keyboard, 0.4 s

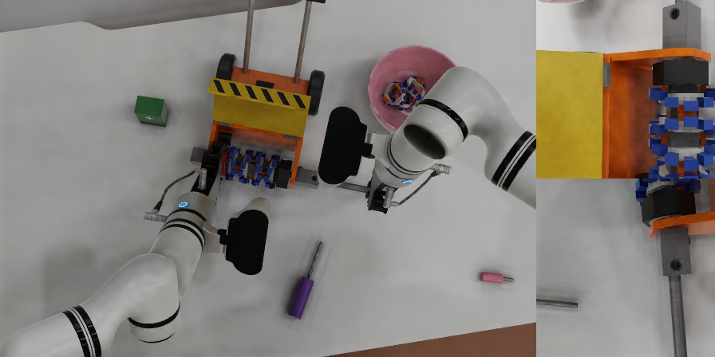R 158 926 225, -5 100 1, 20 0 98, 10. L -76 929 269, 15 71 69, -14 71 -69, 44. Camera 975, 0 97 25, 100 0 0

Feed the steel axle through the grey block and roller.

R> a7 w1 x10 L> x43
